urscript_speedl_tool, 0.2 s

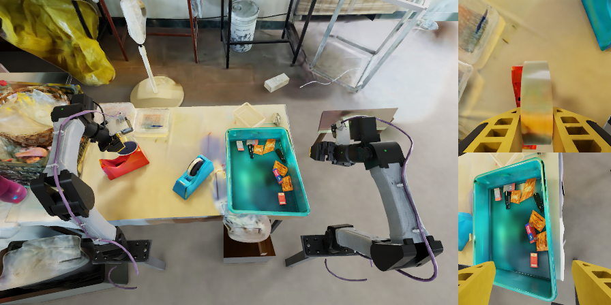R 337 724 415, -32 84 45, 94 34 3, 70. L -400 784 491, 32 93 21, 51 2 -86, 22. Camera 987, 2 87 50, 100 -2 0

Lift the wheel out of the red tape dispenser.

speedl(in_tool([-0.119, -0.222, 0.156, 0.81, 0.10, 0.60]), a=5) # right
rq_move(91) # right
speedl(in_tool([0.202, 0.192, 0.075, 0.15, 0.56, -0.19]), a=5) # left
rq_move(231) # left
